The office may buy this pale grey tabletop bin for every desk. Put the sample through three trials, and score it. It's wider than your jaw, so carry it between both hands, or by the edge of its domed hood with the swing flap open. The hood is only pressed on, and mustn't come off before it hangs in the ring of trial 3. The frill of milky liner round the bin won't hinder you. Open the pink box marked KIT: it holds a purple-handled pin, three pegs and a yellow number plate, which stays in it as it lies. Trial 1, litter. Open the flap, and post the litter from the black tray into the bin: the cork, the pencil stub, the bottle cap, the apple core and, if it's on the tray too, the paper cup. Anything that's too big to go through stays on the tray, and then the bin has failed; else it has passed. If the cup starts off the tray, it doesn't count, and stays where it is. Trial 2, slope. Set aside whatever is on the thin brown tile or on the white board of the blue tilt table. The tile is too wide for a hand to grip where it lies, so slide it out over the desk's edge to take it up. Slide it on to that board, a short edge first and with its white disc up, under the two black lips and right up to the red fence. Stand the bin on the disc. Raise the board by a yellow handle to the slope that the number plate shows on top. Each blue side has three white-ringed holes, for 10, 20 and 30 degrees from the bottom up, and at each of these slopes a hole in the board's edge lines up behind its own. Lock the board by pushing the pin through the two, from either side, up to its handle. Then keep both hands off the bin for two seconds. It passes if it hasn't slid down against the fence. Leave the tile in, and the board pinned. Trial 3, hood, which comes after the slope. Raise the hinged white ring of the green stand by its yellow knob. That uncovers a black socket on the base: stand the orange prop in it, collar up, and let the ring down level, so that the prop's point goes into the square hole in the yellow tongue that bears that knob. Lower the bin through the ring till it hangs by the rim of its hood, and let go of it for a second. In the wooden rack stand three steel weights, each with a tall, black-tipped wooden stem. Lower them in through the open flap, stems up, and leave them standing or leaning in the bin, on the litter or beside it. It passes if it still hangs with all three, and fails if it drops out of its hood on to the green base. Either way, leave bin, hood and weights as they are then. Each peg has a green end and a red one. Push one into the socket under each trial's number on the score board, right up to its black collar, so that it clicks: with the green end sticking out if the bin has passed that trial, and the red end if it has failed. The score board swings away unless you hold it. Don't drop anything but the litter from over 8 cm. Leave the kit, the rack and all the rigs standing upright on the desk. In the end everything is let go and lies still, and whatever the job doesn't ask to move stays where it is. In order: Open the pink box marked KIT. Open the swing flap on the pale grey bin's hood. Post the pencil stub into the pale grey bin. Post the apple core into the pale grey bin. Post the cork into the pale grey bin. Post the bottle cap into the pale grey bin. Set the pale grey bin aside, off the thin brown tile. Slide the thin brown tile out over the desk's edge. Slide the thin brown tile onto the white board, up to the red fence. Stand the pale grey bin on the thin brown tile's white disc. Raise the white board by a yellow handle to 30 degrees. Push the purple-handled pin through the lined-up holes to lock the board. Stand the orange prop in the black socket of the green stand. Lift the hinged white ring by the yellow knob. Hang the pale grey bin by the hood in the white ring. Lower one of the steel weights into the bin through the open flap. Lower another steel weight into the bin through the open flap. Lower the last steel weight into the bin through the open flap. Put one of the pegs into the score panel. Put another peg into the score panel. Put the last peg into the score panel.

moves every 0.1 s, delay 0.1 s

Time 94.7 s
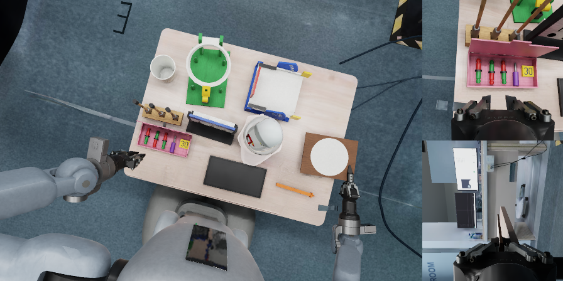C587 R629776243504504600500600496004e586698139 L439755251531593519593474475026e357618220

R503476525
R502477527500500501497
R505481530497501501497
R504473535498501500497
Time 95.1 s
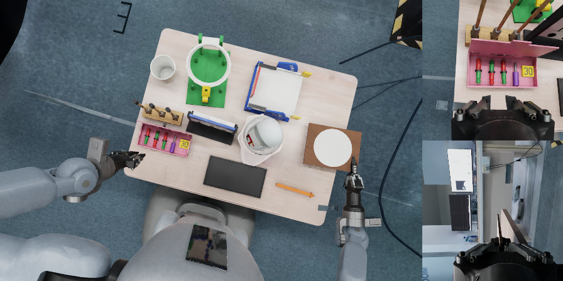C587 R630772252505509599499600491004e587695136 L439755251531593519593474475026e357618220

R504474536498501501497
R503476536498501501497e510493501
R504475536498501500497e511494504
R502475538497500501497
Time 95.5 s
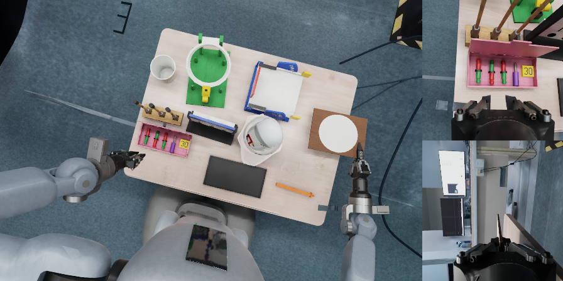C587 R633765266507518598499598482004e590693135 L439755251531593519593474475026e357618220

R502476538498501501497
R504475536499501500497
R502481523
R500486519500500501497
